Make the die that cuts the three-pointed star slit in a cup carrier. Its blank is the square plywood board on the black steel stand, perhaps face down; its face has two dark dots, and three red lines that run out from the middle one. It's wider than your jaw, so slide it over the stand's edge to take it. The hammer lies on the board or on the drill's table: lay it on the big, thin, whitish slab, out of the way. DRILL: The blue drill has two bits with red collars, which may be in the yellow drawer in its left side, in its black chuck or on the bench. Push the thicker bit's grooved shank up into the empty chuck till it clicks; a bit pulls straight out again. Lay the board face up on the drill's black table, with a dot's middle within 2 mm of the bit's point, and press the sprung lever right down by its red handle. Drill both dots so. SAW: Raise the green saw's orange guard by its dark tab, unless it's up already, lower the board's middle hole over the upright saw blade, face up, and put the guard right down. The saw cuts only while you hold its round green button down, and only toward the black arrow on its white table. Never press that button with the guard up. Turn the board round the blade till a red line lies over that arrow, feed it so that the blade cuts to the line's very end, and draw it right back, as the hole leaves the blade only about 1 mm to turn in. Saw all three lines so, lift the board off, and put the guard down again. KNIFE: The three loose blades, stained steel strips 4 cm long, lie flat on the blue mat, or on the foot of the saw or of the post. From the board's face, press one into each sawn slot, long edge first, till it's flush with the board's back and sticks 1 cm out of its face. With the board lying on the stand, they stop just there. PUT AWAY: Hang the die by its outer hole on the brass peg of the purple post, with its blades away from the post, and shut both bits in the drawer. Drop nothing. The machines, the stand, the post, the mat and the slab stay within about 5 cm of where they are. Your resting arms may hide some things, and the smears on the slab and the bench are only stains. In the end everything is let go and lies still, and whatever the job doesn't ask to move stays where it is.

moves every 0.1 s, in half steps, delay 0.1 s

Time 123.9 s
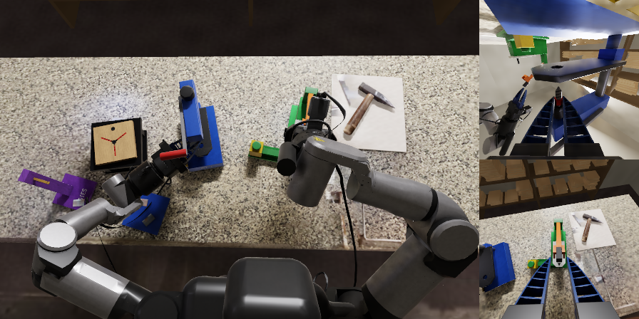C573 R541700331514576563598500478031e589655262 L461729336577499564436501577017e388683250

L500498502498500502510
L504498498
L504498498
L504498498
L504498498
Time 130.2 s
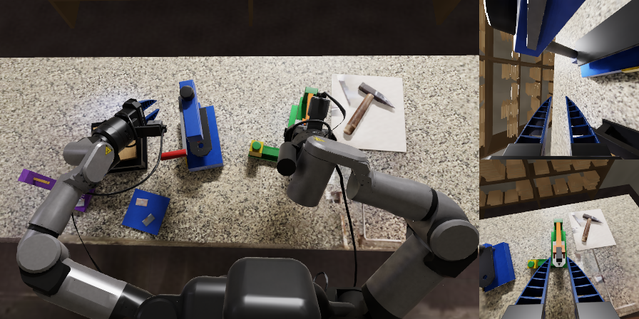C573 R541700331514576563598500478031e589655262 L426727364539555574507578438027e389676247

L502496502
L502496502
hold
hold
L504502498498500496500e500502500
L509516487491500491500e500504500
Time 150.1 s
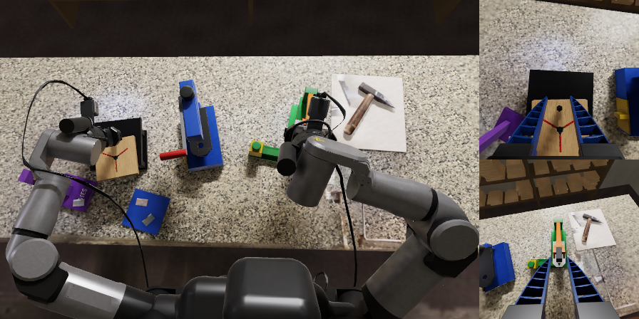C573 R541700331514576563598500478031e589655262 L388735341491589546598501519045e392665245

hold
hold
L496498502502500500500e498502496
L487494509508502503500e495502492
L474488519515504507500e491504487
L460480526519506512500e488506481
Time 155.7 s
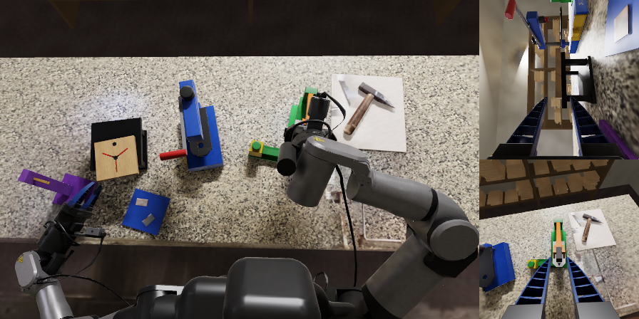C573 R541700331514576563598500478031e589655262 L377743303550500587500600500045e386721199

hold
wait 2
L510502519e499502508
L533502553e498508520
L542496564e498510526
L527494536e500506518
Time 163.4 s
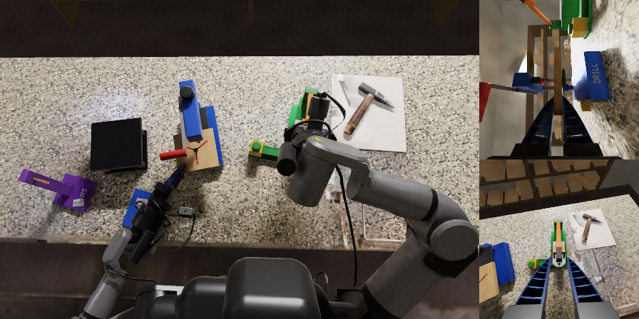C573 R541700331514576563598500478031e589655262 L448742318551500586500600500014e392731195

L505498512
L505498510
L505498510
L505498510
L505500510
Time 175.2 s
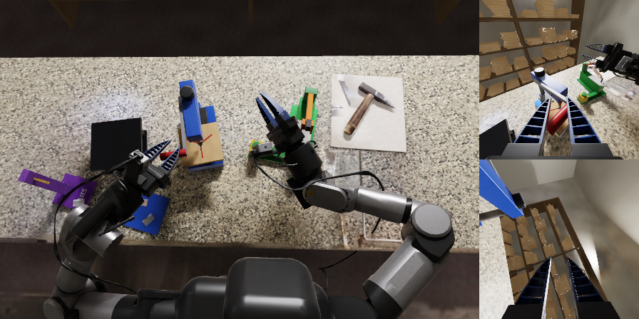C573 R506700350442480579528404496031e602695263 L450700319555526579582500443029e384721220

R378724355498462458500e464592503
R403672362499466470500e470574497
R443604407498478482500e482546496
R478544460497492492500e492518499
R495508492
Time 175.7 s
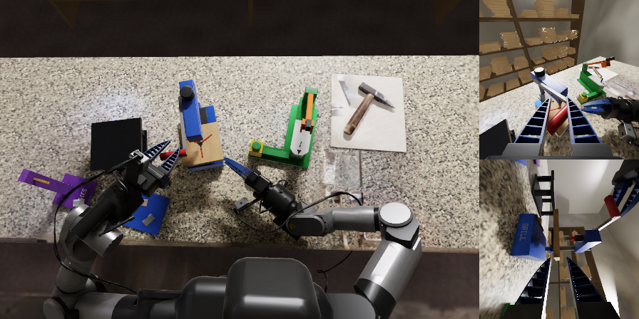C573 R482743321421500561500400500031e595713264 L450700319555526579582500443029e384721220

hold
R496498496
R498498496
R498498498
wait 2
R481500514e483504510
R447500539e450512527
R436496544e441512532
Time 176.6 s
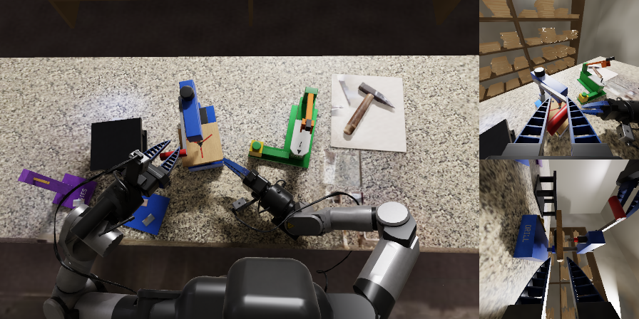C573 R479744323421501561499400501031e594713265 L450700319555526579582500443029e384721220

R462492524e463506517
R489496507
hold
hold
hold
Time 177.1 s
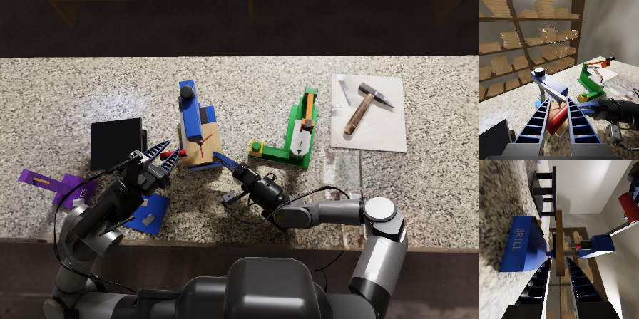C573 R473744327421501561500400500031e587715268 L450700319555526579582500443029e384721220

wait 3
R500500500500500502468 L500500500500500500470
R500500500500500502468 L500500500500500500470
R502502500500500500482 L500500500500500500484
R502502500500500500487
R500502500500500500487
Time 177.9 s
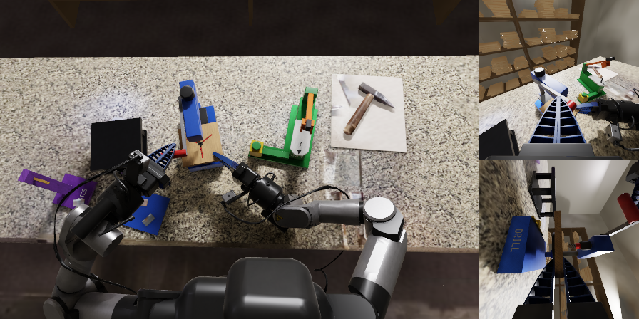C573 R473743327421500561500400500014e587715268 L450700319555526579582500443000e384721220

R502500500500500500487
R500502500
R500504500498500498490
hold
hold
R502504498
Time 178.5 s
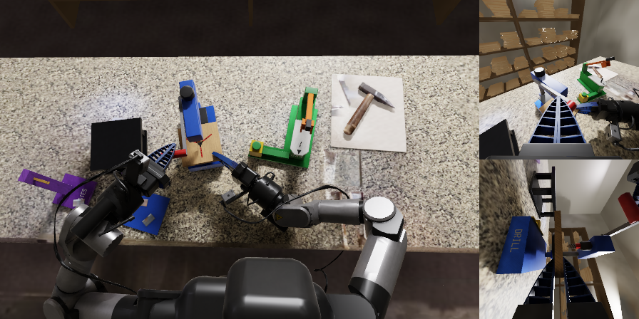C573 R472743328421500561500400500014e587715269 L450700319555526579582500443000e384721220

R502504498
R502502498
hold
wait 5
L500510500
L500520498
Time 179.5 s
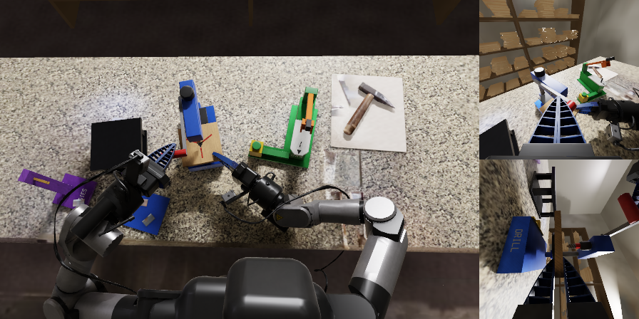C573 R473743327421501561500400500014e587714269 L450700319555526579582500443000e384722220

L502528496
L502528496
L502534496
L502540496
L500532496
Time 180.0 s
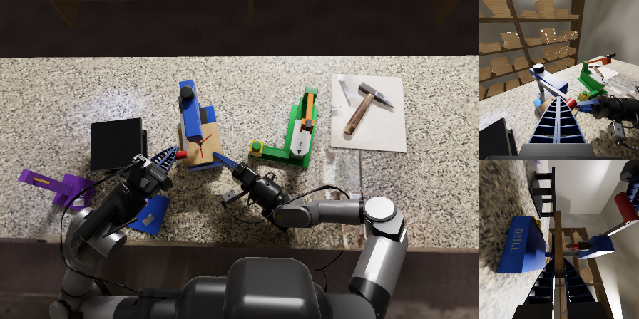C573 R473743327421501561500400500014e587714269 L450706319555525580582500443000e386726216

L500530498
L500530500
L500530498
L500528498
L500530500
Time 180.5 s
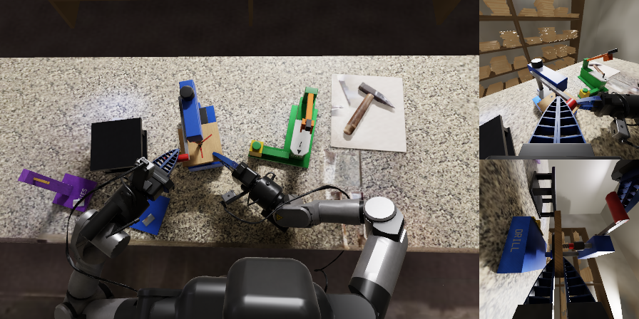C573 R473743327421501561500400500014e587714269 L450710319555524580582500443000e388729214

L500530500
L500528500
L500522500
L498524500
L498524500
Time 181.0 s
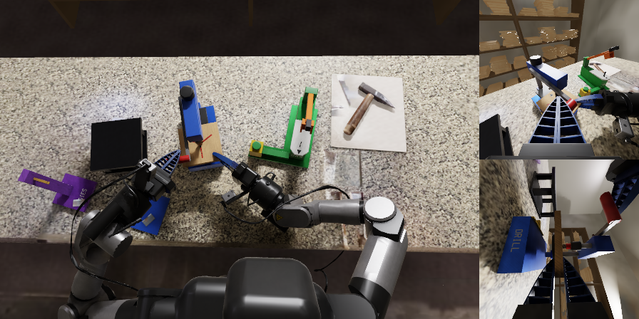C573 R473743327421501561499400500014e587714269 L451713319555524580582501443000e389731212

L498524500
L498524500
L498522500
L498522500
L498522500
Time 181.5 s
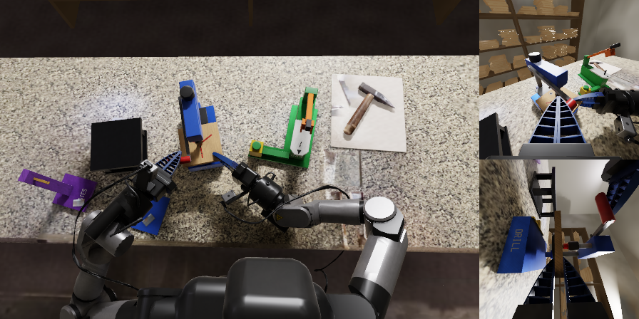C573 R473743327421501561499400500014e587714269 L451716319556524580582501443000e390732211

L498522500
L498522500
L498522500
L498522500
L498522500
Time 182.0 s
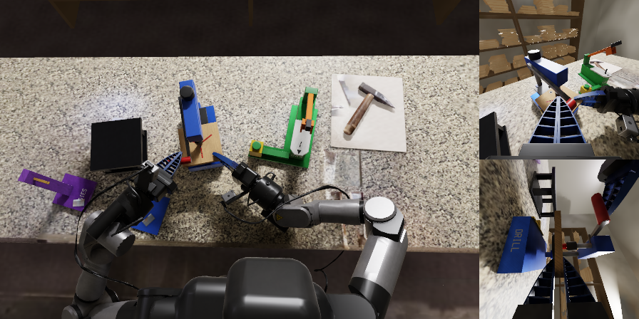C573 R473743327421501561499400500014e587714269 L451718319556524580582501443000e391733211

L498522500
L498522500
L496520498
L496520498
L496520498
L496520498
L496520498
L496520498
L496520498
L496520498
L496520498
L496520498
L496520498
L496520498
L498508496
L498496496
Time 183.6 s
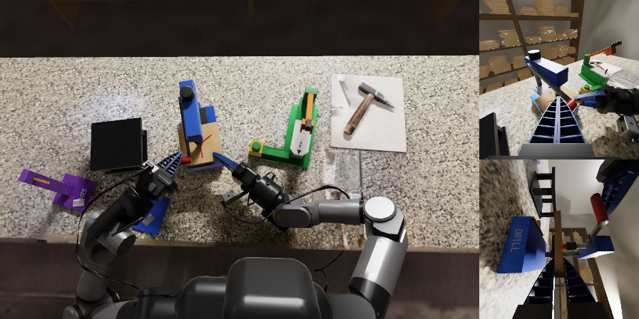C573 R473743327421501561499400500014e587714269 L451718319556523580582500443000e391733210

L498496496
L500490498
L500484496
L500488496
L500490498
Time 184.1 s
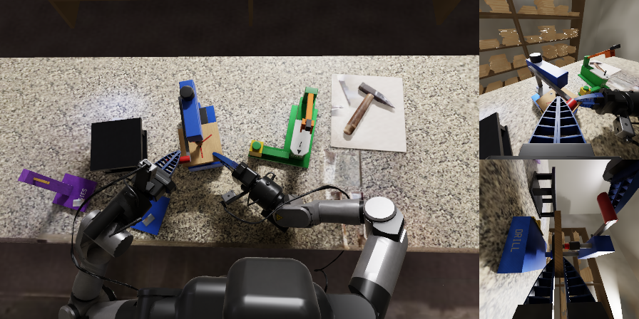C573 R473743327421501561499400500014e587714269 L450714319555525580582500443000e389731212

L502484498
L502486498
L500486498
L500482498
L500486498
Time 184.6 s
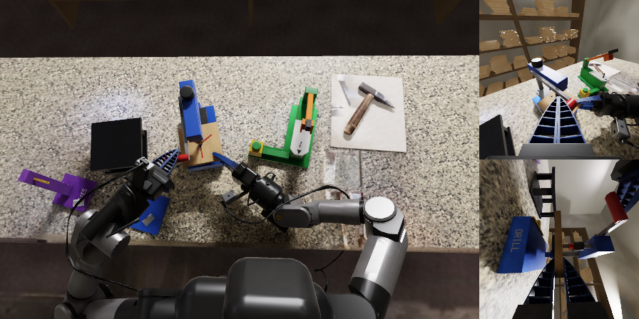C573 R473743327421501561499400500014e587714269 L450709319555525580582500443000e388728214

L500486500
L500482502
L500486502
L500488500
L500484500
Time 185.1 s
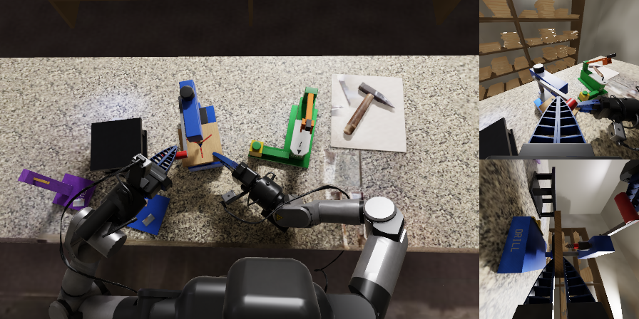C573 R473743327421501561499400500014e587714269 L450704319555525580582500443000e386725217

L500478502
L500478504
L500484504
L498492502
hold
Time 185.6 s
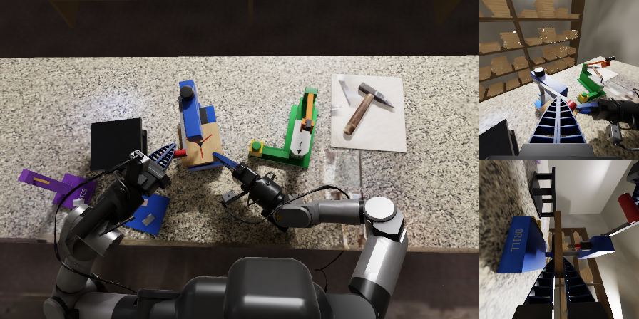C573 R473743327421501561499400500014e587714268 L450700319555526579582500443000e384721220

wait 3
R502498496
R501494490
R501492488
R499492490
R499492490
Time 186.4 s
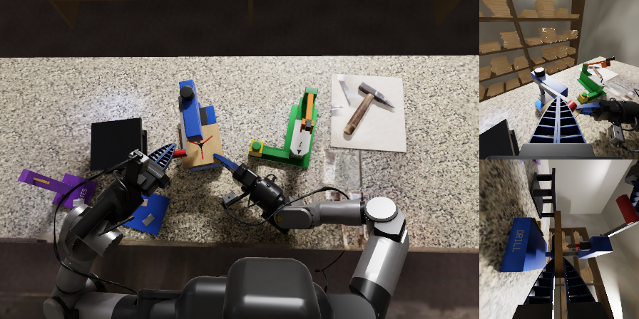C573 R473743326421501561499400501014e588714268 L450700320555526579582500443000e384721220

R499492490
R501492486
R501494484
R501494484
R501494486
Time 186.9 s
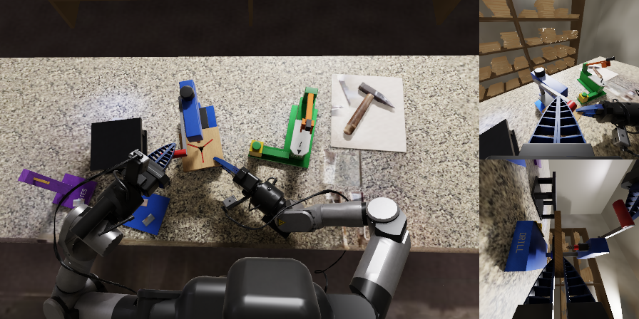C573 R474743323421502561499400501014e589714268 L450700320555526579582500443000e384721220

R501494488
R501494488
R501494488
R501494490
R501494492
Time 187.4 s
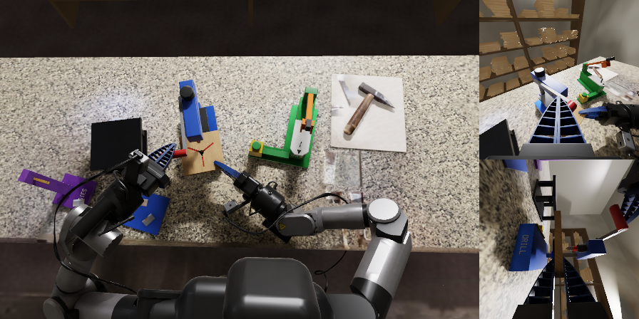C573 R474743320421502561499400501014e590714267 L450700320555526579582500443000e384721220

R501494492
R499494494
R499494494
R499496494
R499496494
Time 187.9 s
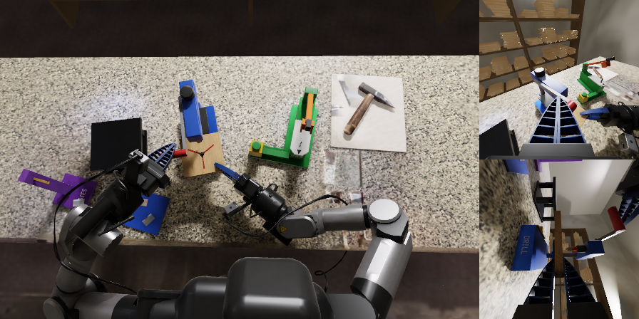C573 R474743318421501561499400501014e590714267 L450700320555526579582500443000e384721220

R499496494
R501496492
R501498492
R499498494
R499500494
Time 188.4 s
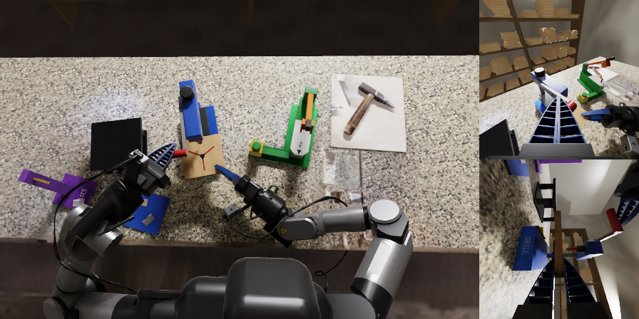C573 R475743317421501561499400501014e591715266 L450700320555526579582500443000e384721220

R499500492
R499500492
R499500494
hold
hold
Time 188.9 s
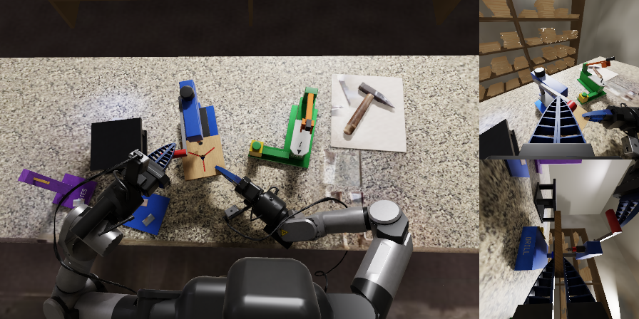C573 R475743316421501561499400500014e591715266 L450700320555526579582500443000e384721220

hold
R498500496
R496500496
R498500498
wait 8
R496500498
hold
hold
hold
hold
hold
R502500504
R505500506
R503500506
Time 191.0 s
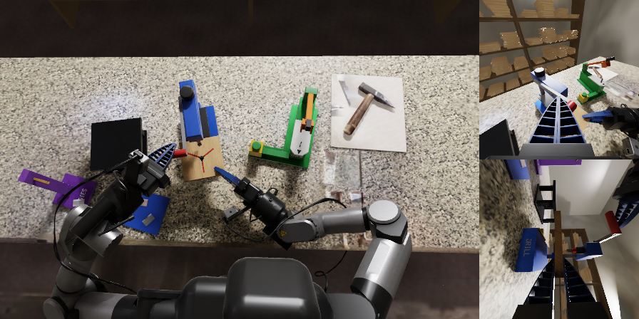C573 R474743315420501561500400501014e590716266 L450700320555526579582500443000e384721220

R502500504
R504500504
R504500504
R502500504
R502500504
R504500504
R504500504
R502500504
R502500504
R504500504
R504500504
R502500504
R502498504
R504496504
R504496504
R504498504
R502498504
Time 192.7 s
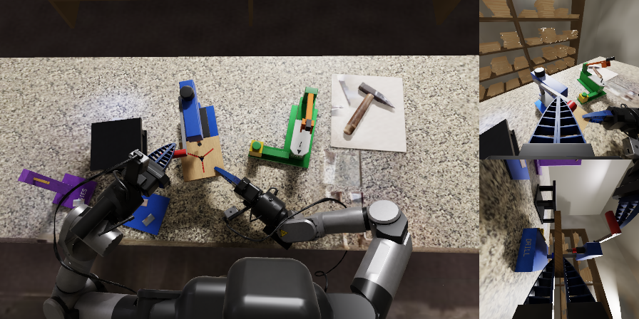C573 R474743315420501560500400501014e590716266 L450700320555526579582500443000e384721220

R502500504
R502500504
R502500504
R502500504
R504500504
R504500504
R502500504
R502500504
R502500504
R504500504
R504500504
R502500502
hold
R502500502
R504496504
R504492504
R504492504
R502494504
R502494504
R502494504
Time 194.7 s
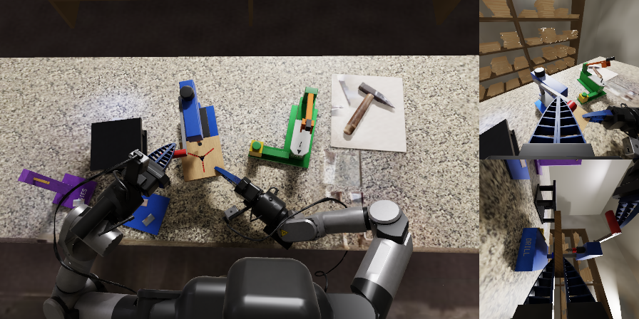C573 R474743315420501560499400501014e591715266 L450700320555526579582500443000e384721220

R502494504
R502494504
R502494504
R502494502
R500494502
R498496500
R498496500
R498496500
R498496500
R498496500
R500496500
R498496500
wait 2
R498496500
R496496500
R496498498
R498500498
hold
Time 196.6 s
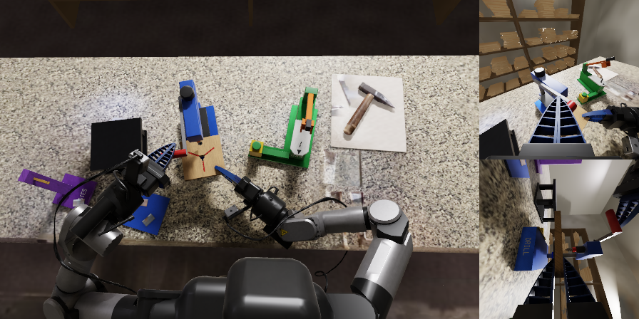C573 R475743316421501561499400501014e591715266 L450700320555526579582500443000e384721220

R500502498
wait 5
R498500498
hold
hold
hold
hold
L502512498
L502522496
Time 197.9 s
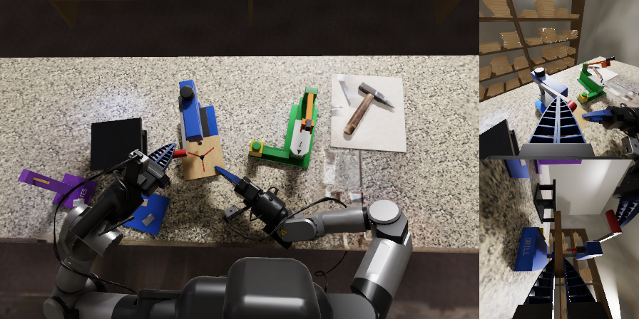C573 R474743316421501561499400501014e590715266 L450700320555526579582500443000e384721220

L502530496
L502530496
L502534496
L502540496
L500532496
